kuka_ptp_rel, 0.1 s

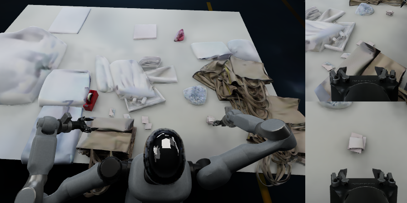R joints 73 37 -154 98 126 -28 3, 438 -481 126, 25 -1 -97, 0 -100 1, 68. L joints 155 -29 -122 -107 -45 24 74, 321 427 318, 42 -55 -72, -79 -61 0, 76. Camera -155 41 1343, 55 1 -84, 3 -100 2

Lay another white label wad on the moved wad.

R: PTP_REL {A1 1.67, A2 -0.26, A3 -1.31, A4 0.89, A5 -0.36, A6 -0.10, A7 0.03}
R: GRIP(68.9)
L: PTP_REL {A1 0.19, A2 0.87, A3 -0.36, A4 0.15, A5 0.32, A6 0.05, A7 0.46}
L: GRIP(75.1)
